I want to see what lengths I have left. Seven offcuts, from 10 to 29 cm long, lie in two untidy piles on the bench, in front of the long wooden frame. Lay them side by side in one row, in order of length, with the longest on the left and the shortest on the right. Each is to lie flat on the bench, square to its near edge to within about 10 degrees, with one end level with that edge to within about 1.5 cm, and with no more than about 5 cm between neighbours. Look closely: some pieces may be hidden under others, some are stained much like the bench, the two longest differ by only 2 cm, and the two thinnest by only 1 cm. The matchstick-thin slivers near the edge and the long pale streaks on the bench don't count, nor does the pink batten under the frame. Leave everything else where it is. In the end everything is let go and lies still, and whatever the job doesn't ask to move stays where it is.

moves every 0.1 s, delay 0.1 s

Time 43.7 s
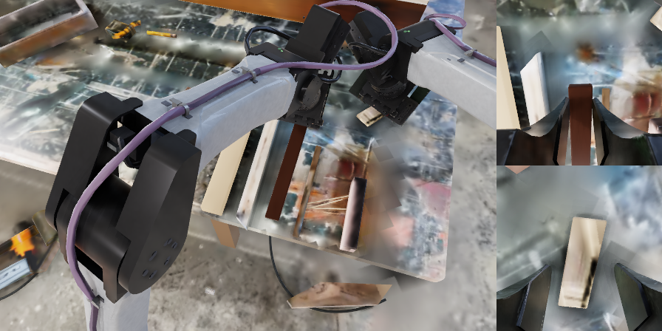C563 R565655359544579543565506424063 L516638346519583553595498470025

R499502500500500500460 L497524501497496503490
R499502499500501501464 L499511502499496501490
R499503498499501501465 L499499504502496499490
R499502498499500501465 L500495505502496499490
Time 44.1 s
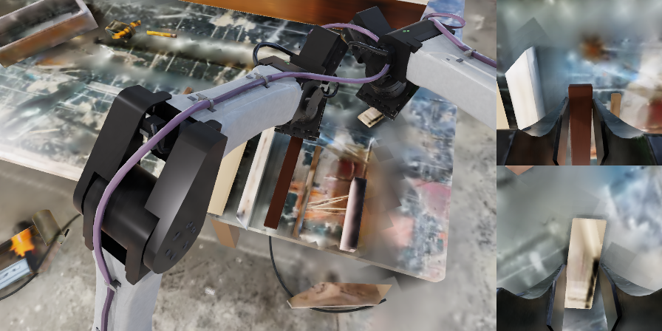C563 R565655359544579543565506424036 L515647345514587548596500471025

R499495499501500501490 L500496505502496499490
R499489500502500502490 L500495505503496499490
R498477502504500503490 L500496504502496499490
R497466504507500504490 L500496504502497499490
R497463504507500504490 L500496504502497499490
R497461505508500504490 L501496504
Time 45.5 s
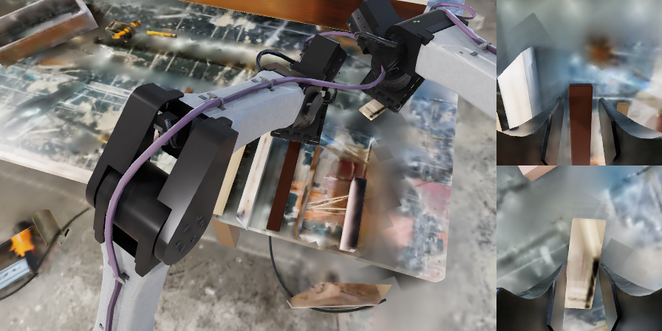C563 R564648360541578547565511424036 L514652345511588547597501475039

R500495502 L499502499
L499502499
L500502499
L500502499
hold
L500496500501501500500
L500491500501500499500
L501474502505500496500
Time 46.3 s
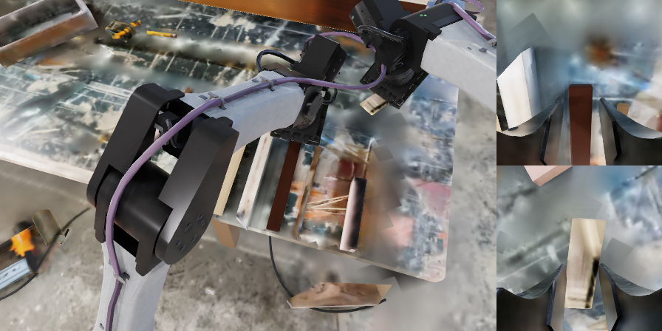C563 R564646361541578548564513424036 L514652345511588547597501475039

L503457504508500494500
L502439506512501492500
L501423508515501489500
L487429510514502491500
L473445509510504495500
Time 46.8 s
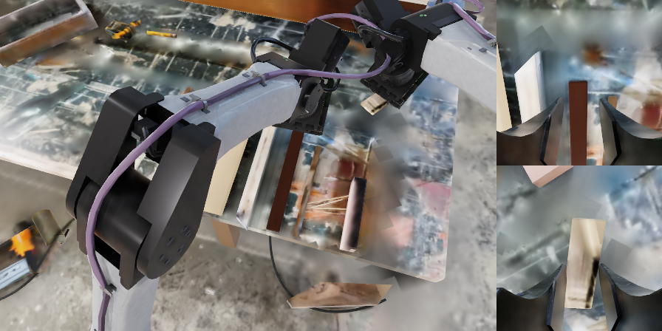C563 R564646361541577548564513424036 L515641347516583554597498475039

L450468512506505500500
L435482513503507503500
L427485513502510504500
L427480514503512504500
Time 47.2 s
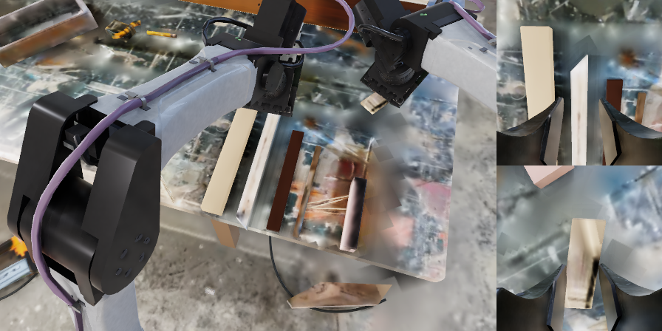C563 R564645361541577549564514424036 L498634352514581557597501475039

L429477513504514503500
L431478509504516504500
L432483506502516505505
L433487505502517505505
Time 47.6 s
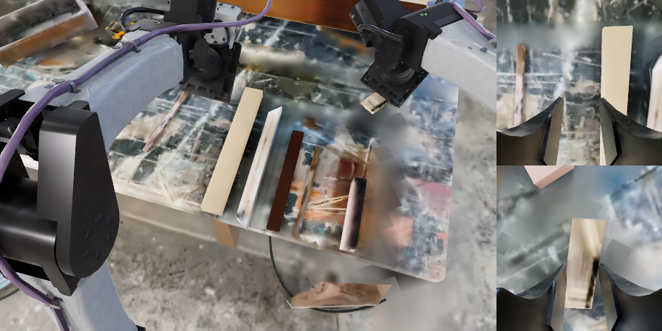C563 R564645361541577549564514424036 L471632360512581557596506471040

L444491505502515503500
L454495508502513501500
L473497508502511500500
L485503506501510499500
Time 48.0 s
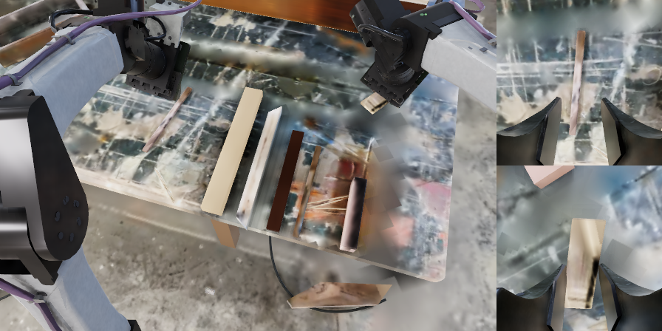C563 R564645361541577549564514424036 L449632362511581557593511466044

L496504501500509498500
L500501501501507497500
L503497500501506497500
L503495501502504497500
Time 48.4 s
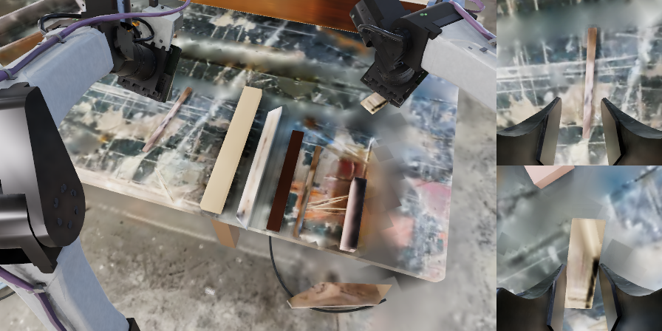C563 R564645361541577549564514424036 L446635363513582556592511461044

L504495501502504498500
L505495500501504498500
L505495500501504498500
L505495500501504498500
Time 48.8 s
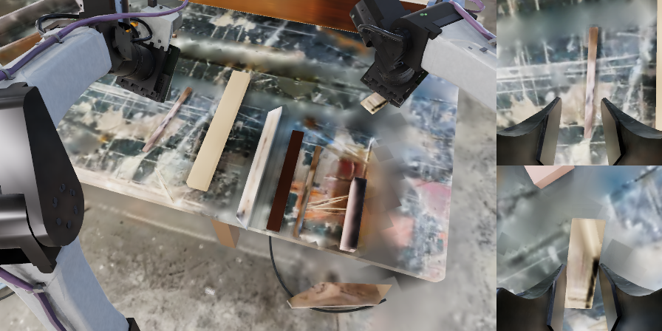C563 R564645361541577549564514424036 L445634363514582556591511461044

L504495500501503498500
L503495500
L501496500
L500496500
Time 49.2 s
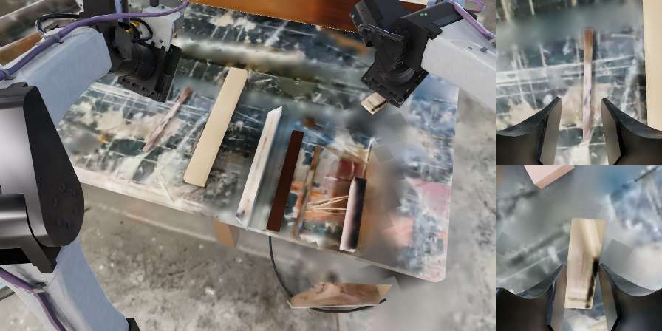C563 R564645361541577549564514424035 L446634363517581556590510458044

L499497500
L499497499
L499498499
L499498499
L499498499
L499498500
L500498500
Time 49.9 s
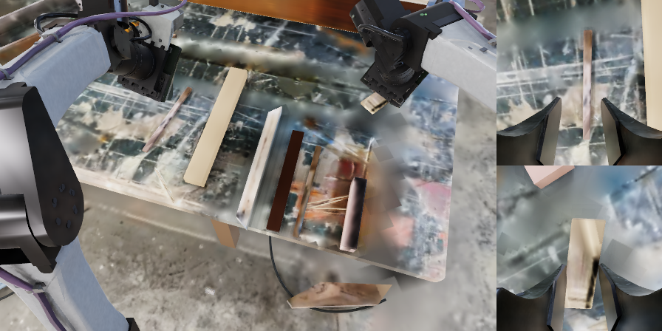C563 R564645361541577549564514424035 L446634363517581556590510458044

L500498500
L500498500
L500498500
L500498500
L500498500
L500498500
L500498500
hold
R499494499501500501490 L500504499499500500500
R499487498503500502490 L500510498498500500500
R496481485504496502490 L500521497495500500500
R493476472505492503490 L500532495492500500500
R488474451506486503490 L500542493490500500500
R478472444509481505490 L500552492487500500500
R471477436509477506490 L500555491487500500500
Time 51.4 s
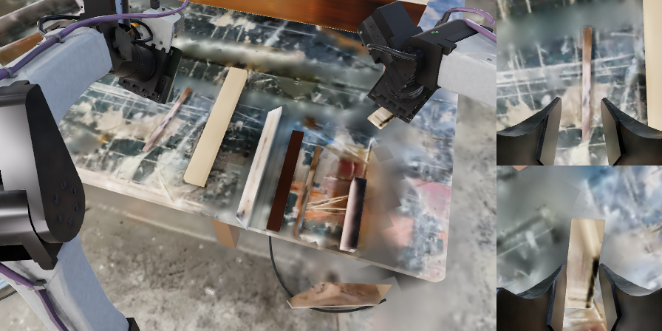C563 R566644349539577550568513428035 L446637363517583554590508458044

R469484436509476507490 L500552491487500500500
R471489434508476507490 L500541492490500500500
R474491432507476506490 L500534493492500500500
R474491432506476506490 L500526495494500500500
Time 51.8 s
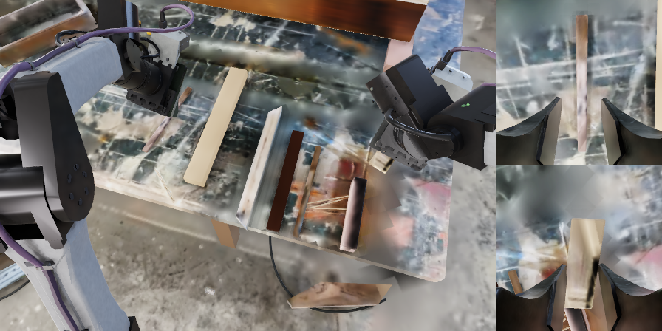C563 R560642326524575561582518446035 L446647361518587546590504457044

R475491432506477506490 L500523495494500500500
R479497440505479505490 L500522495495500500500
R484503447504481504490 L500522495495500500500
R492515462499487500490 L500522495495500500500
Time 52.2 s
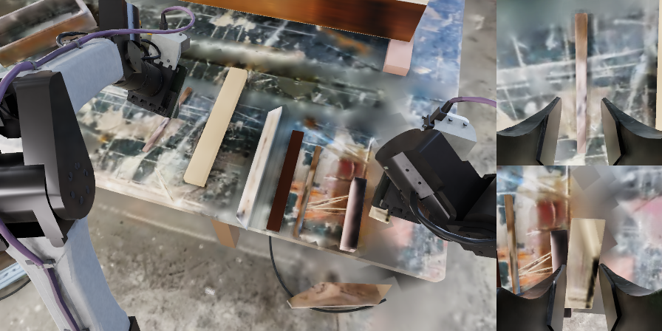C563 R554640305507573568592523467035 L446647361518587546590504457044

R497524472495492495490 L500522495495500500500
R501528483493496494490 L500519496495500500500
R505533486492498492490 L500512497
R507529489492499493490 L500504499
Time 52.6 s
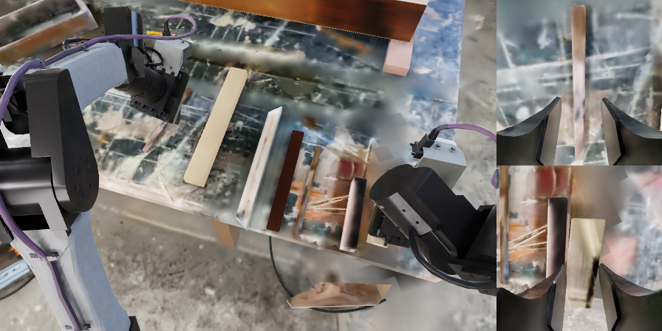C563 R552645298504574567595519474035 L447652360518589542590502457044

R506522490494499495490 L500502500
R505513492496499497490 L500502500500500500460
R504509492497499498490 L500502500500500500460
R504508492497499499490 L499502500500500501473
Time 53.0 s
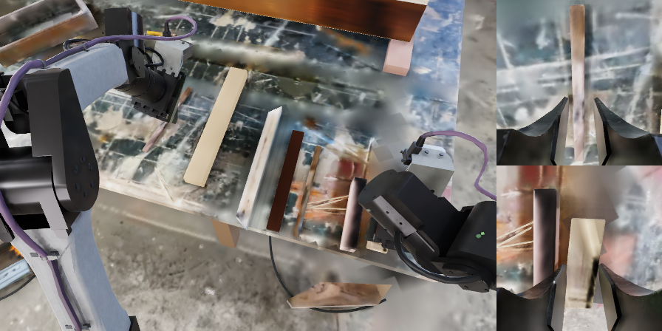C563 R553649298507576564595514473035 L447652360519589542590502457020

R504508493497499499490 L499502500500500501489
R504508492497499499490 L499502500500500501489
R504508492497499499490 L499502500500500501489
R504508493497499499490
R503507493
R502505495 L499502500
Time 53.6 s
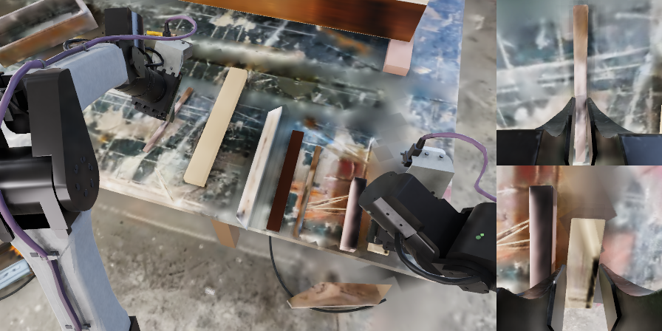C563 R554650297507577563596513473035 L447652360519589542590502457012

R501503497
R500501498 L499497501
L499492502502500501490
R502508498499500497490 L499478504506500501490
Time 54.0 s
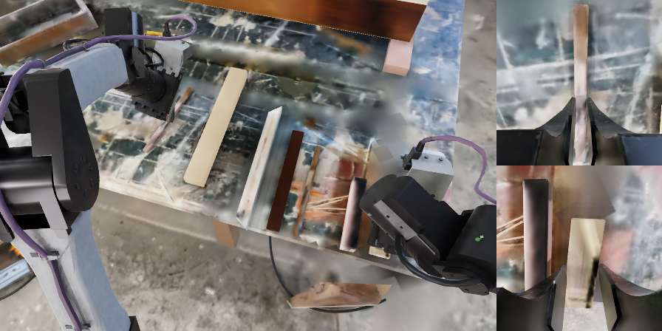C563 R554651296507578562596512474035 L447652360519589542590502457012

R504515497497500495490 L499465506509500501490
R505517497496500495490 L499456508511500501490
R505514498497500496490 L499448509513500501490
R503506500499500498514 L499450509513500501490
R502503501500501499514 L499457507511500501490
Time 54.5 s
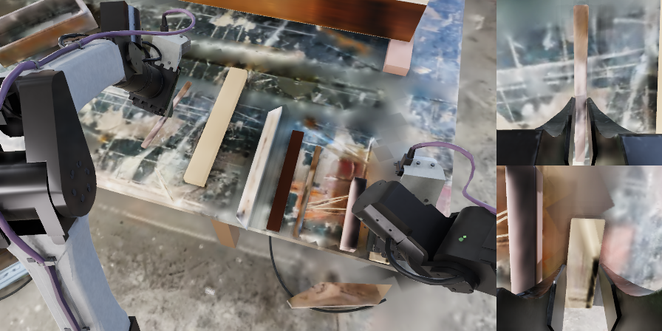C563 R555655294510580559596507474035 L447647361518587546590504457012

R502502501500501499513 L499468505508500501490
R501502501 L499474504507500501490
R501496502501500500500 L499475504506500501490
R500491503503500502500 L499475504506500501490
R496474505507501507500 L499475504506500501490
R494458508511501511500 L499475504506500501490
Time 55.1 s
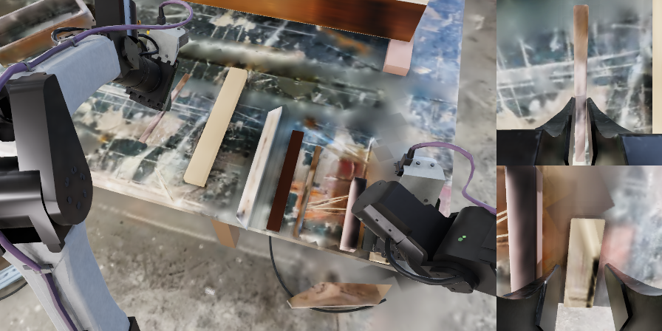C563 R555655294510580559596507474048 L447644362518586548590505457012

R500442509511500512508 L499476503506500501490
R508435509509500510508 L499481503505500501490
R529440504501499502520 L500490501
R546443501494498494515
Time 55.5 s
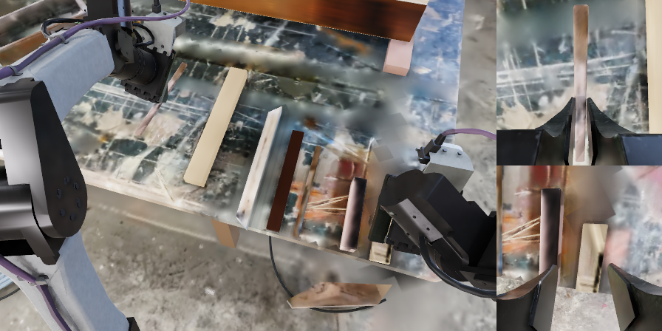C563 R555642296502575566595520475059 L446637363517583553590508458012

R549447499491497491520 L500505499
R547452494490495490511 L500505499
R537465489490495492511 L500504499
R529474488492495493500 L501504499
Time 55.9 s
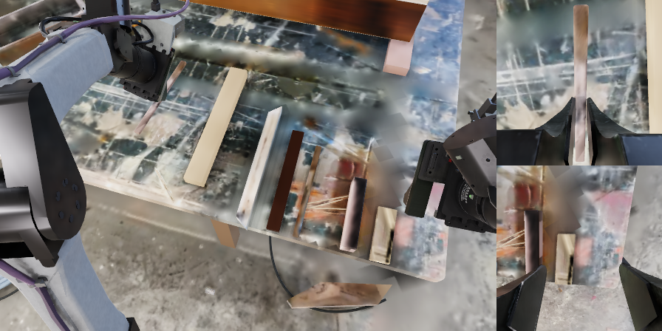C563 R568627298507579561595513473082 L446637363517583554590509458012

R519480490494495495500 L500504499
R513481494497496498500 L500504500
R508481498 L500504499
R505482500 L500504499
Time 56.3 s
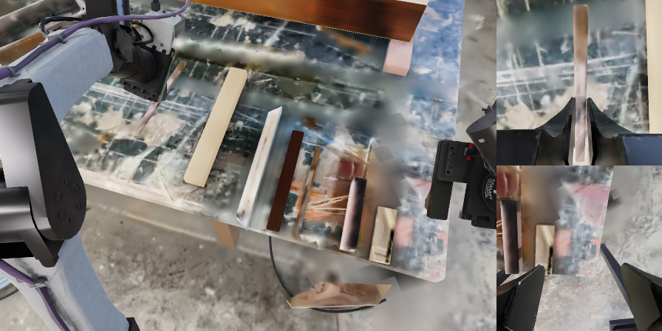C563 R574625296510583555597504475085 L446637363517583554590509458012

R502482501503499502500 L500504499
R501481502503500502500 L500504499
R501481503504500502500 L500504499
R501481503504500502500 L500504499
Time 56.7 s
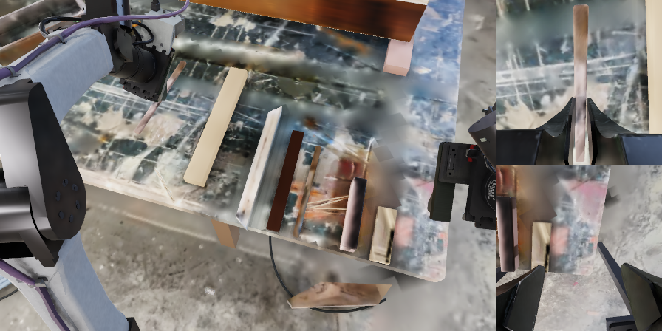C563 R575625295511584554597503476085 L446637363517583554590509458012

R501485503504500502500 L500504500
R502491501 L501504500
R502498500 L501504499
L500504500
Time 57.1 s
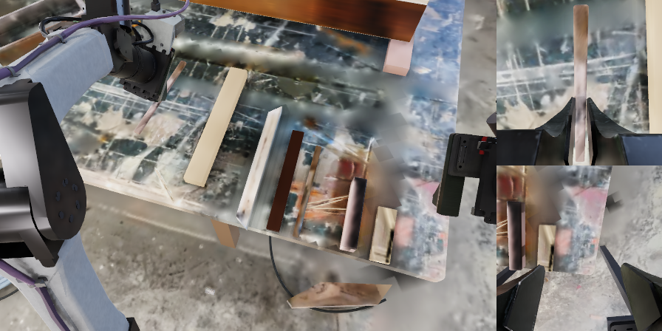C563 R575621296509582557597506476085 L446637363517583554590509458012

L500504500
L500503500
L500503500
L500502500
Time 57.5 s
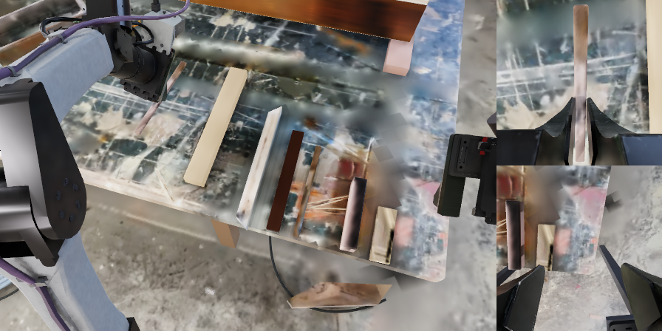C563 R575621296509582557597506476085 L446637363517583553590509458012

hold
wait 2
L503493499502500500490
L505487498504500500490
L520483489504499498490
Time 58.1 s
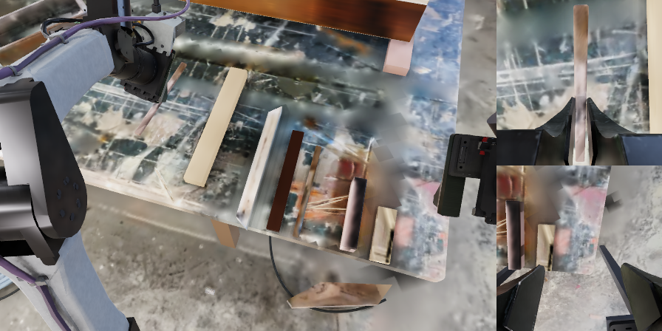C563 R575621296509582557597506476085 L446638362517583553590508458012

L535477483505497497490
L556471474506496496490
L568466472507494494490
L571469469507492493490
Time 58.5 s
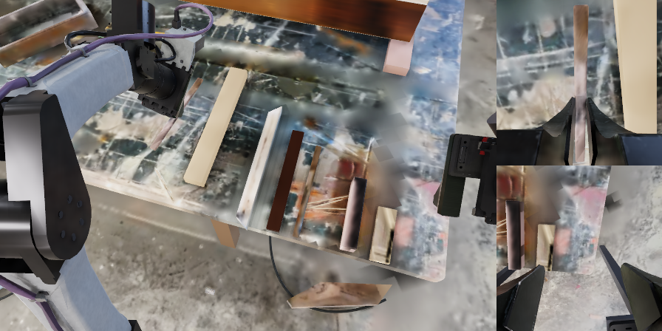C563 R575621296509582557597506476085 L458640354518585549590506456012

L569474469506490492490
L566478467505488492490
L566479468505487492490
L566478468505486491490
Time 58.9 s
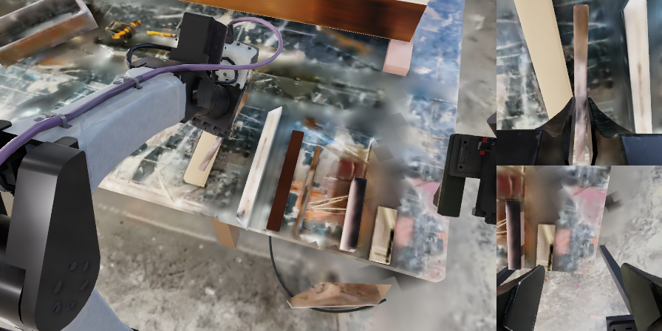C563 R575621296509582557597506476085 L482638341521585549590502457012

L567478468505486491490
L567478468505486490490
L566479468504486490490
L565479469504485490490
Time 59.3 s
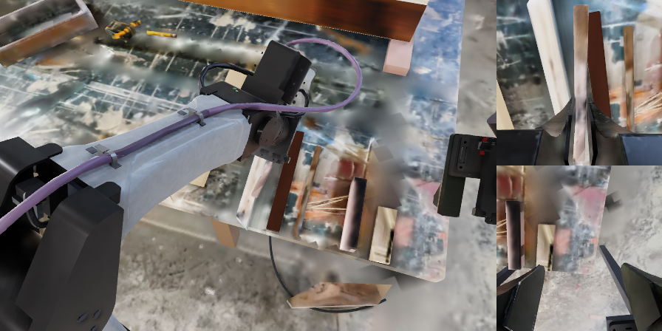C563 R575621296509582557597506476085 L506638328522584549592499460012

L564479471503485490490
L553485480503486491490
L539496485501487494490
L518513491497488500490
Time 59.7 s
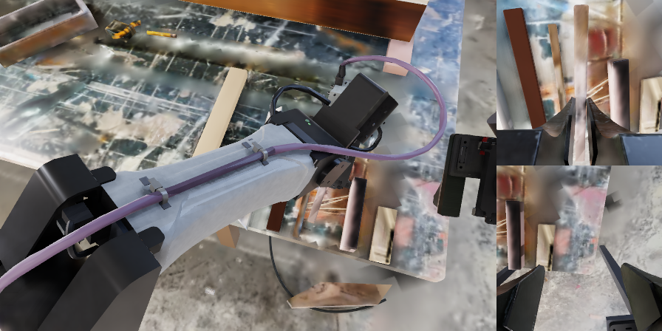C563 R575621296509582557597506476085 L527636316526582552593493464012

L508522497496490504490
L502523500496492506490
L498521501496494506490
L499510501498495504490
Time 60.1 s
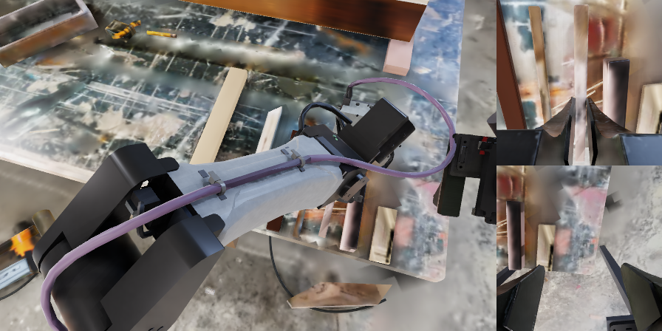C563 R575621296509582557597506476085 L529646314518586548595496470012

L501502501499496502490
L502495502501496500490
L503492503501496500490
L503491503501497500490
